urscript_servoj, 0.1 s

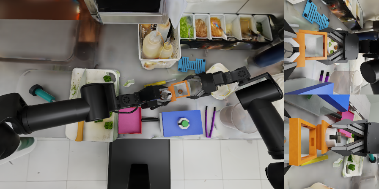R joints -27 -48 40 -74 -18 -15 79, 408 -215 80, -14 80 -58, 98 21 5, 64. L joints -62 34 -99 -105 58 12 1, 375 -117 106, 20 -85 -48, -97 -23 0, 44. Camera 293 -6 707, 14 -1 -99, 0 -100 1
servoj([-0.4658, -0.8448, 0.6968, -1.2872, -0.3165, -0.2569, 1.3827]) # right
rq_move(102) # right
servoj([-1.0787, 0.5982, -1.7262, -1.8316, 1.0104, 0.2137, 0.0172]) # left
rq_move(150) # left

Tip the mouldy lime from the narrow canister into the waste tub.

servoj([-0.4429, -0.8821, 0.6737, -1.3453, -0.3395, -0.2597, 1.3565]) # right
rq_move(127) # right
servoj([-1.0564, 0.6237, -1.7465, -1.8244, 0.9854, 0.1888, 0.0074]) # left
rq_move(180) # left
